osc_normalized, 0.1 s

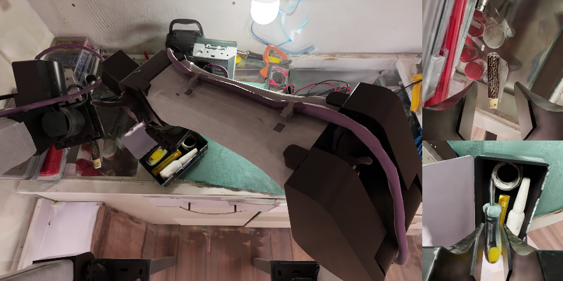R 284 91 89, 32 -4 -95, -63 -75 -18, 21. L 311 302 67, 51 29 -81, 36 -93 -11, 48. Camera 59 -13 567, 43 2 -90, 1 -100 -2

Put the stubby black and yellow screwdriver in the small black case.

[-0.002, 0.000, -0.013, 0.000, 0.000, 0.000, 0.82, 0.000, 0.000, 0.000, 0.000, 0.000, 0.000, -0.11]
